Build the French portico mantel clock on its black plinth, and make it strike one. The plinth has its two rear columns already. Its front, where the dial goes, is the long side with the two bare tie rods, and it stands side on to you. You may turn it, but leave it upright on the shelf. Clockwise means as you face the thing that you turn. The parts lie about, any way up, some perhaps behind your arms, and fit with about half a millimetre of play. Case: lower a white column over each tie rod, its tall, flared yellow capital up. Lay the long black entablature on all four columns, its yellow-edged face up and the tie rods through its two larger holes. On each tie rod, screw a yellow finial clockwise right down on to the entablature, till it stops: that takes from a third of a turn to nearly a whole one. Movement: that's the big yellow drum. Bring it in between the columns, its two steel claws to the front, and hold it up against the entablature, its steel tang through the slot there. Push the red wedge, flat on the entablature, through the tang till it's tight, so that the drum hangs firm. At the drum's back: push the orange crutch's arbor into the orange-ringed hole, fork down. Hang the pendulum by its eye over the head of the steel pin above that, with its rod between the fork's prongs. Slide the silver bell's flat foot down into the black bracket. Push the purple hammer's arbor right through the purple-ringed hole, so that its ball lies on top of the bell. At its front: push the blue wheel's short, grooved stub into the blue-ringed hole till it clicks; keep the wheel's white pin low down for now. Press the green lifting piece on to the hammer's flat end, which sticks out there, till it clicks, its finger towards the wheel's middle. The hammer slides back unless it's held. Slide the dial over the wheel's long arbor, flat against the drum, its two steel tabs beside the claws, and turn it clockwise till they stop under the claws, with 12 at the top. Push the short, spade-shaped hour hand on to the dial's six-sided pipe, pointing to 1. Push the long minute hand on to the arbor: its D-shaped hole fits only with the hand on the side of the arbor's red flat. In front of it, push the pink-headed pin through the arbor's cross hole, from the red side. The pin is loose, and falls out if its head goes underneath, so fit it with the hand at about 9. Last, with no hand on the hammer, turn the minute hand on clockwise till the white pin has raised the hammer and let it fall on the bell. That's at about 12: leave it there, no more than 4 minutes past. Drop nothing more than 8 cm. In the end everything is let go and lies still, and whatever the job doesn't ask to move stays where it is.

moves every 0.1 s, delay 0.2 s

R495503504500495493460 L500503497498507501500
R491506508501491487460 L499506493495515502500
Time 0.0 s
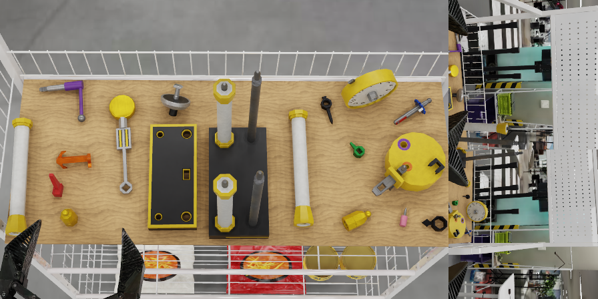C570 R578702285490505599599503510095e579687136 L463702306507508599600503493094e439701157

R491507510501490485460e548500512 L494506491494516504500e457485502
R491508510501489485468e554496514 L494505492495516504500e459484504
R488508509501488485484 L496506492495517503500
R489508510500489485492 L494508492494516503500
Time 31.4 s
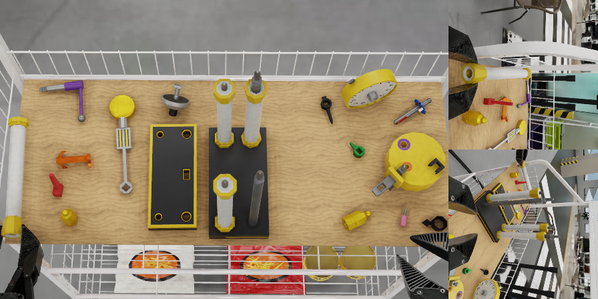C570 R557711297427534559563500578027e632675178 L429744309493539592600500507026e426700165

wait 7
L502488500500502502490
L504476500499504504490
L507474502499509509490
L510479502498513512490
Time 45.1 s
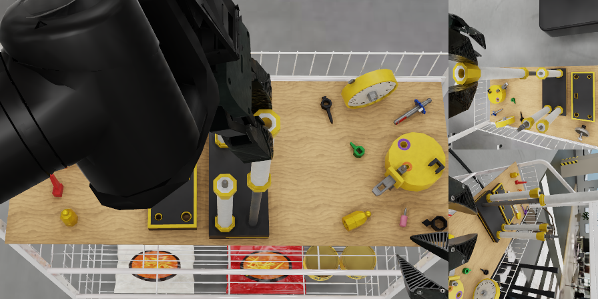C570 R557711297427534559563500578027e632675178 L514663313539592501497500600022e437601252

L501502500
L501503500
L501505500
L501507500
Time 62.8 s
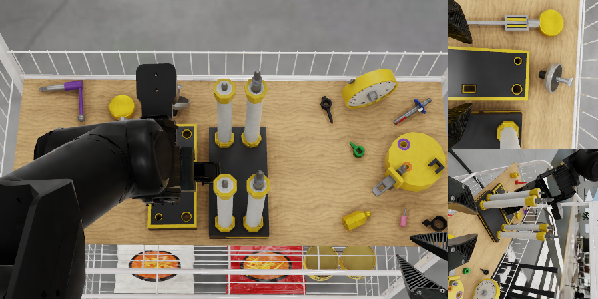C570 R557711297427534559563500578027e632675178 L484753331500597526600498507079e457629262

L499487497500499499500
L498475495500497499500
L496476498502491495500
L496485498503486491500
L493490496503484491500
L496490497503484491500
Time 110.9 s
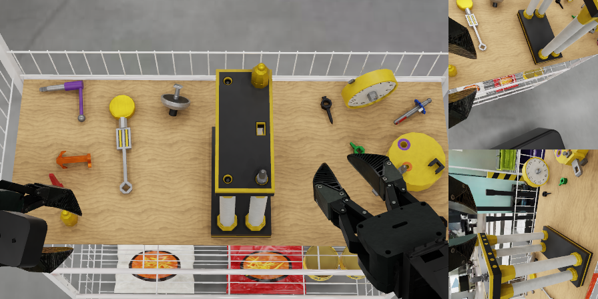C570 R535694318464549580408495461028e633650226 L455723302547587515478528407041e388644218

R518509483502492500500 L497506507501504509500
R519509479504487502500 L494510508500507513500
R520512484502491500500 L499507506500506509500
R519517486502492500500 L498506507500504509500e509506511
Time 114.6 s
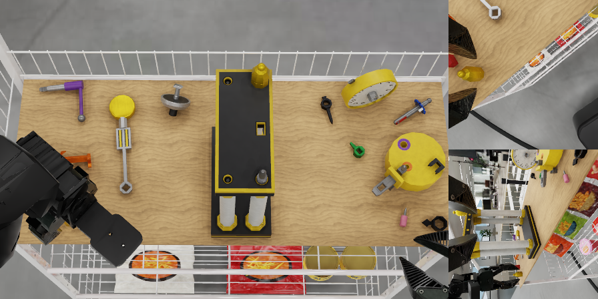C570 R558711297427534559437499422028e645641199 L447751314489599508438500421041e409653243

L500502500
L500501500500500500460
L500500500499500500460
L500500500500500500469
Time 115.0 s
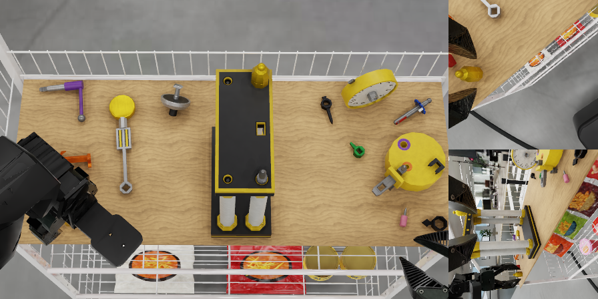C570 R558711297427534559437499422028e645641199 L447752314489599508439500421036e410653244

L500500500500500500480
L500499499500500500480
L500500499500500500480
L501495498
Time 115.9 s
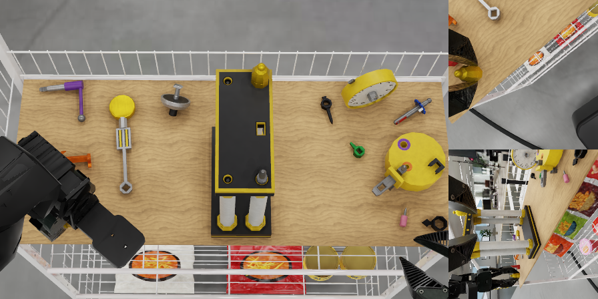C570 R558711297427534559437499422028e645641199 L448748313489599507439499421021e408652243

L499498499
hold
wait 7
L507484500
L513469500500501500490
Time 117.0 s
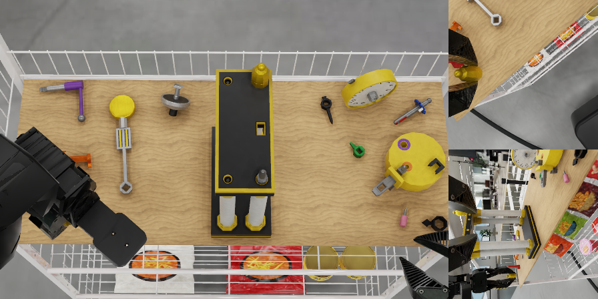C570 R558711297427534559437499422028e645641199 L449745313489599508438500421021e408650243

L526460503501504500490
L532461501500505500490
L540461500501506499490
L539460501501506500490
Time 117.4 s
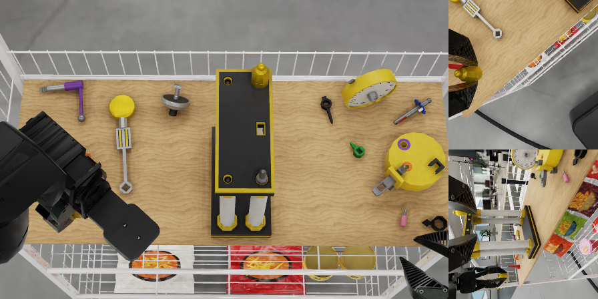C570 R558711297427534559437499422028e645641199 L455733313489599507436498423021e408646245

L540460500501506500490
L539460501501505500490
L540462501501507500490
L542463501501509499490
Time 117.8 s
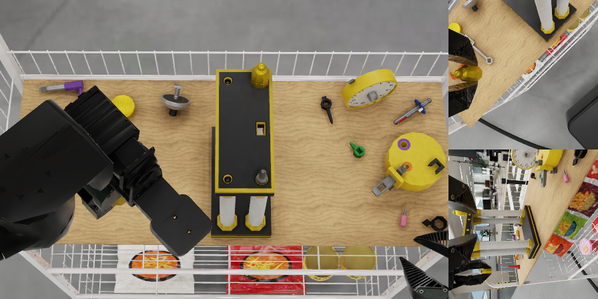C570 R558711297427534559437499422028e645641199 L471716313489599508430499428021e415641250

L542466501501513500490
L543468502501516500490
L544469501500516500490
L543469502501516500490e533475510
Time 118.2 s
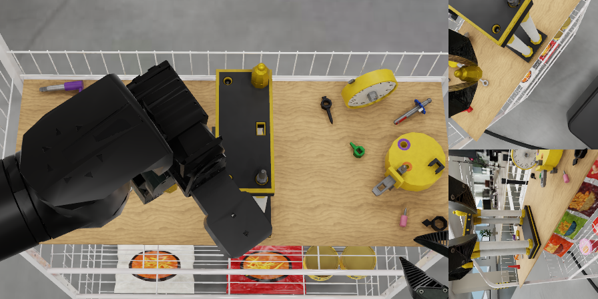C570 R558711297427534559437499422028e645641199 L489701313491599511419499441021e425635256

L543471502501517500490e534473508
L539473503501516501490
L524488503501509500490
L511500503501503500490
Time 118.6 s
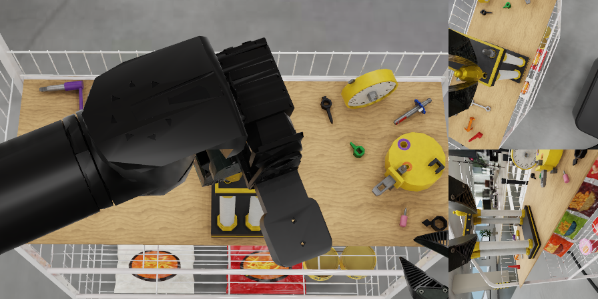C570 R558711297427534559437499422028e645641199 L507689313494599513407499464021e437626260

L505506502e506493500
L507507500500502500490e506491500
L504504502
L504504501
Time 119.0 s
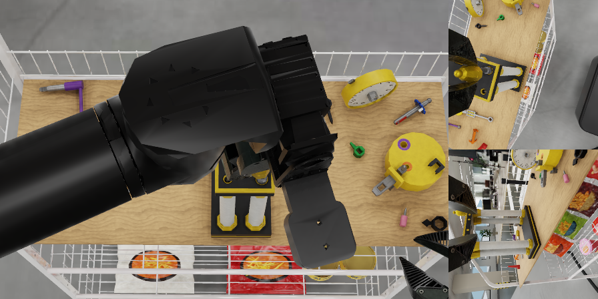C570 R558711297427534559437499422028e645641199 L513688313495599514405499470021e443624261

L503503500
L501502501
L500502501
hold
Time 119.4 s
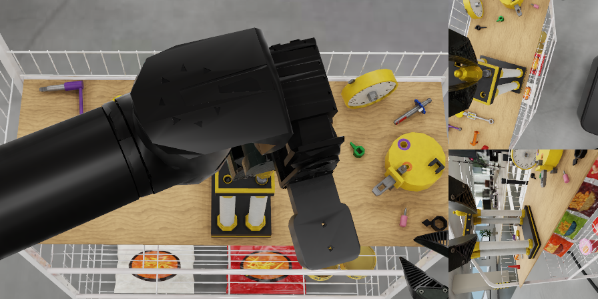C570 R558711297427534559437499422028e645641199 L514689313495599514404499471021e444623261

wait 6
L501501500
L501502500
L500505500
L500507500
L500506499
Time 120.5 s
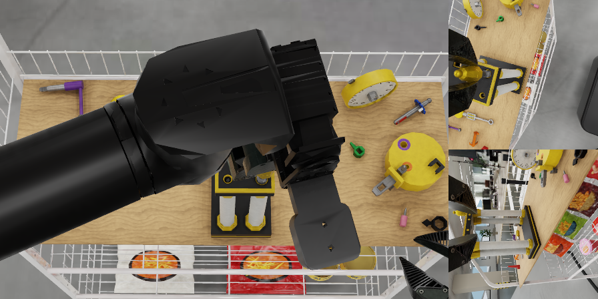C570 R558711297427534559437499422028e645641199 L514690314495599514404499471021e444623261

L500506499e500496499
L500507499e500496499
L499505500
L501505499
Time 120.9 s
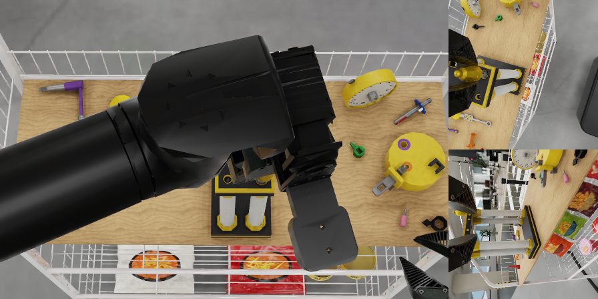C570 R558711297427534559437499422028e645641199 L514693314495599514404499470021e444624261

L501506499
L500506499
L500507499
L501507499
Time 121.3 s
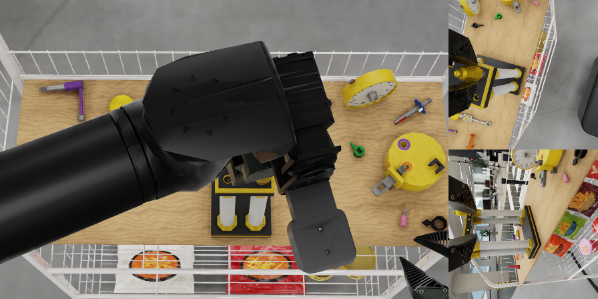C570 R558711297427534559437499422028e645641199 L514695314495599514404499470021e444624261

L500506499
L501506499
L501504499
L500500500
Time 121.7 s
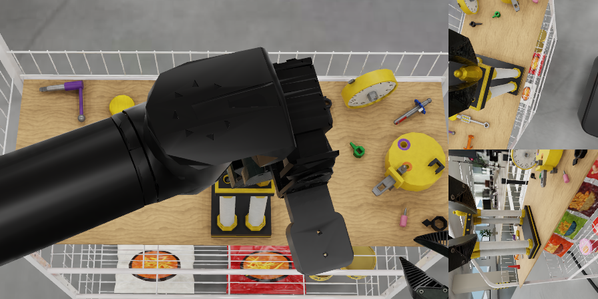C570 R558711297427534559437499422028e645641199 L514697314495599514404499470021e444625261

hold
L500499500
hold
L500501499500508500490
L500502499500516500490
L499501499500518500490
L499501499500518500490
L499502499499518500490
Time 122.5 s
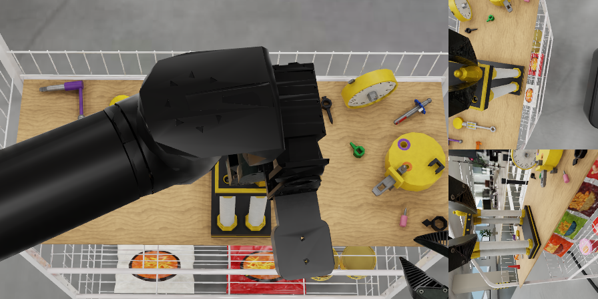C570 R558711297427534559437499422028e645641199 L514698314497599515401499486021e445625261

L499502499499519500490
L499502498499519500490
L499502498499518500490
L498502498500518501490e509507502
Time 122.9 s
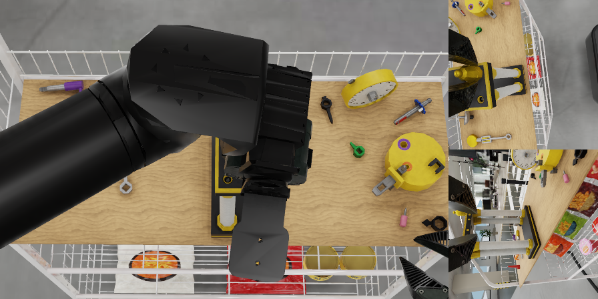C570 R558711297427534559437499422028e645641199 L514698314502599516401499514021e446625261

L498502498500518501490e510508502
L499503498499519500490
L498503498499519500490
L497502499499518500490
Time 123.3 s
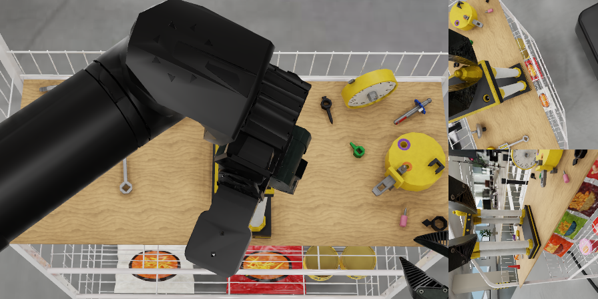C570 R558711297427534559437499422028e645641199 L514698314506599515409499541021e451626262

L497502500499518501490
L499500501499518501490
L500498502499518500490e512480497
L500499500500518501490
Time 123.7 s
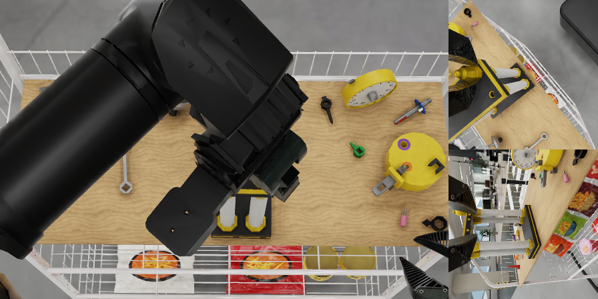C570 R558711297427534559437499422028e645641199 L514698313510599512424499565021e458626262

L500499498501521501490e493482498
L499501498502522501490
L498503498501522501490
L498503497501521501490
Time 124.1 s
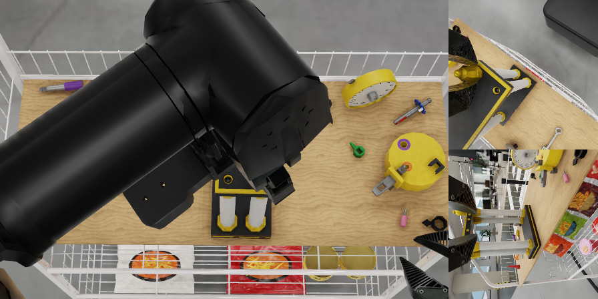C570 R558711297427534559437499422028e645641199 L514698313513599509443500582021e459620261

L498502498501520501490e491479495
L498502498500519501490e493481495
L498502498500519501490
L499502499500519501490
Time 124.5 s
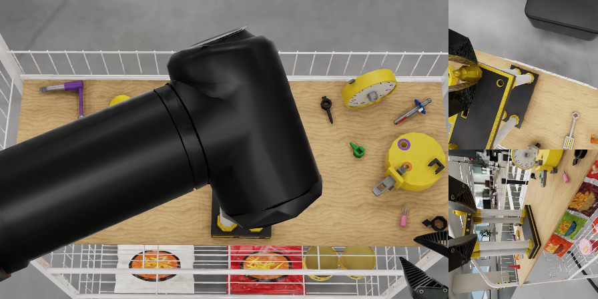C570 R558711297427534559437499422028e645641199 L514698313515599506470499595021e454614260

L499502499500519501490
L499502499500511500490
hold
hold
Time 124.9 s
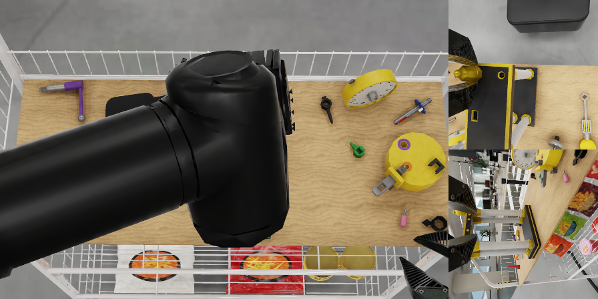C570 R558711297427534559437499422028e645641199 L514698313515599502495499600021e452610259

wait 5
L500501499500505500490
L500501500500510500490
L500502500500512500490
L500502500500512500490
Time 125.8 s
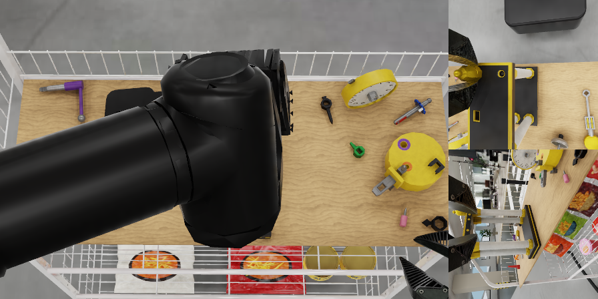C570 R558711297427534559437499422028e645641199 L514698313515599501502499600021e451610259

L500501500500512500490
L500501500500512500490
L499501500500511500490e493508502
L499501500500511500490e492509502
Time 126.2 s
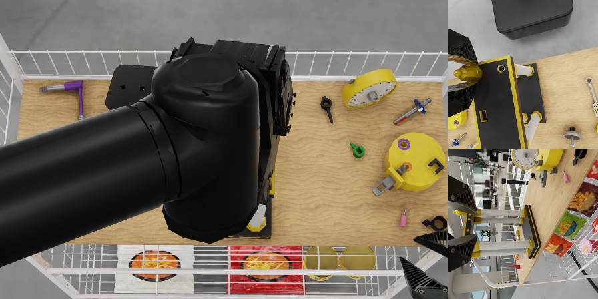C570 R558711297427534559437500422028e645641199 L514698313515599498520499598021e450610258

L500501499500511499490
L500501499500511500490
L500501500500511500490
L500502500500512500490
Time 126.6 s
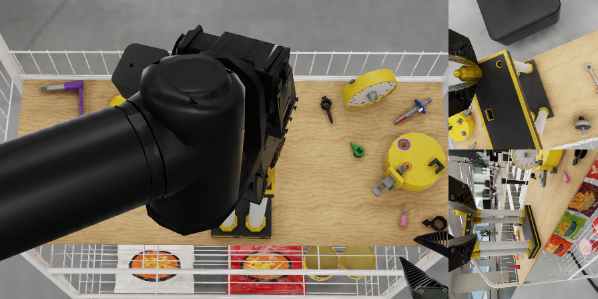C570 R558711297427534559437500422028e645641199 L514698313514599496536499593021e448612259

L500501500500512499490
L499501500500511499490e495509502
L499502500500511500490e497510502
L500502499499511500490
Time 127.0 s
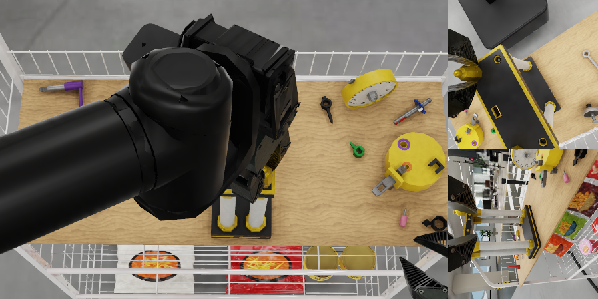C570 R558711297427534559437500422028e645641199 L514698313513599494552499585021e447613259

L500502500499511500490
L500502500500511500490
L500502500500511500490
L500502499499511500490
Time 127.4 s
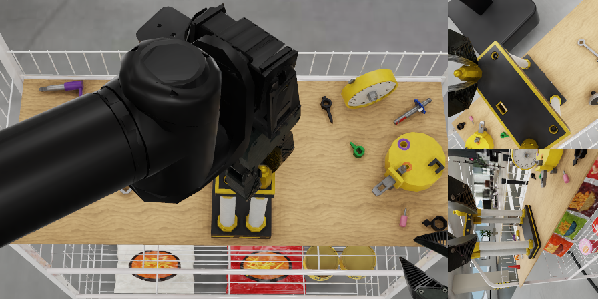C570 R558711297427534559437500422028e645641199 L514698313512599491566499575021e447616260

L500502500499511500490
L500500500500500500490
L500500500500500500490
L500500500500503500490
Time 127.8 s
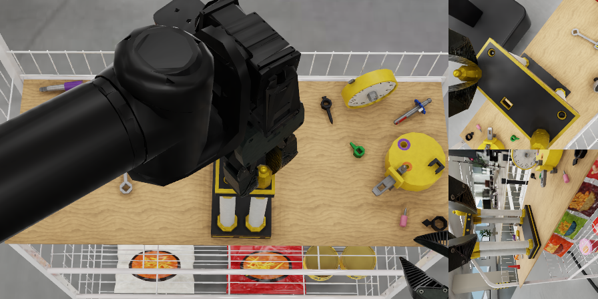C570 R558711297427534559437500422028e645641199 L514698313510599489575500566021e448618261

hold
hold
hold
L500500500500500500514
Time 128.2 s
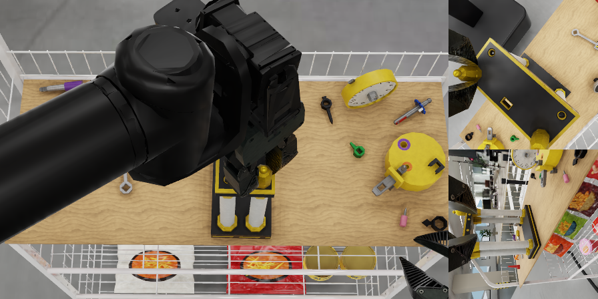C570 R558711297427534559437500422028e645641199 L514698313510599489576500565021e448618261

L500500500500500500509
L500500500500500500507
hold
hold
hold
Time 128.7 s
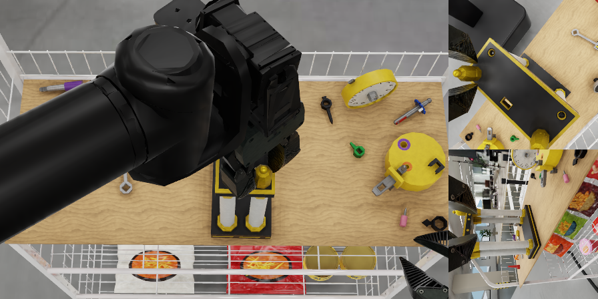C570 R558711297427534559437500422028e645641199 L514699313510599489576500565028e448618261

hold
L500497500
L499494500
L499483502
L498474504
L499475505
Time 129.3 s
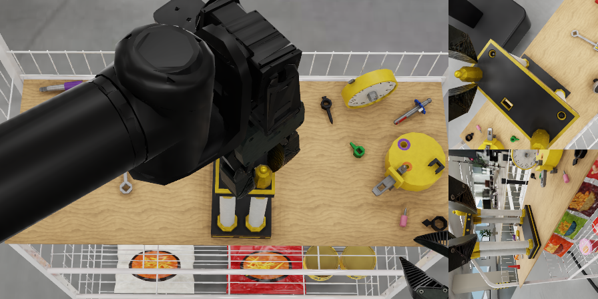C570 R558711297427534559437499422028e645641199 L514697313509599488576500565028e448617260

L499481504
L499490502
L500495501e500493498
Le500494498
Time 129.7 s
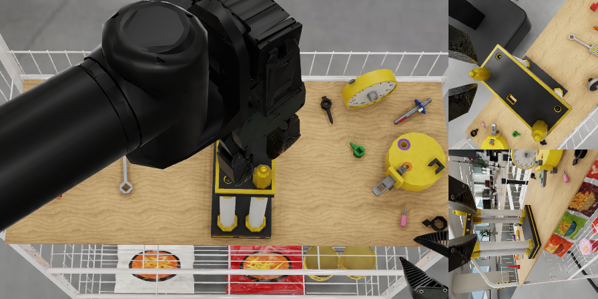C570 R558711297427534559437499422028e645641199 L513689314509599489576500565028e448614260

hold
hold
hold
hold
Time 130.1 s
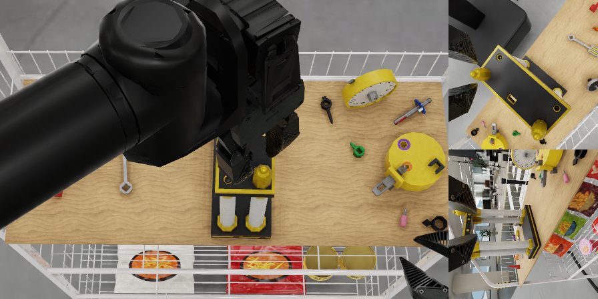C570 R558711297427534559437499422028e645641199 L513688314510599489576500565028e448613259

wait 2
L500488498499499499500
L500476496498499498500
L503475489493495495506
L507482481488490492506
L507489478487489492500
L508492476487490492500e489495497
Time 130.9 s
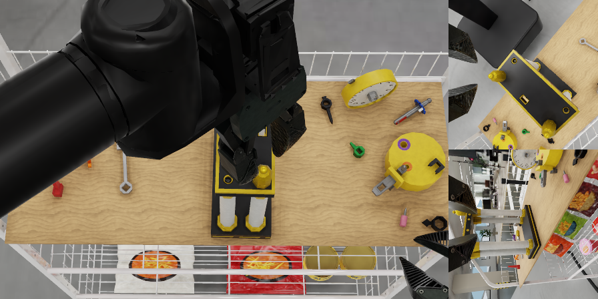C570 R558711297427534559437499422028e645641199 L515680310517597482572501569031e447611258

L508496479487490493500e491497498
L503499486488489495500
L505502486487488494500
L506503486486488494500
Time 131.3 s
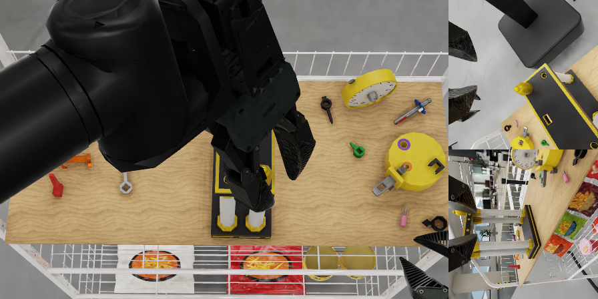C570 R558711297427534559437499422028e645641199 L519677302532589468560507579034e442610258

L506503487486488495500
L505503489487488495500
L505503491487488495500
L505503492486488495500
